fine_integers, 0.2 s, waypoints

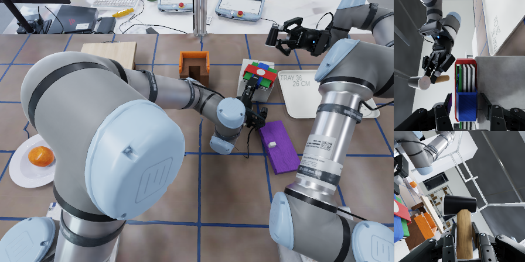R 689 -268 239, -14 96 24, 45 -15 88, 25. L 555 -206 132, 89 -46 -1, -1 0 -100, 46. Camera 4 -2 725, 49 2 -87, 2 -100 -1
68875,-26773,23940,-2462,-16830,-20786,2510,55498,-20619,13172,-9487,15580,-15473,4643

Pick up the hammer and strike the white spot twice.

68995,-26956,24033,-2472,-16817,-20791,0,55497,-20615,13164,-9481,15579,-15476,4585
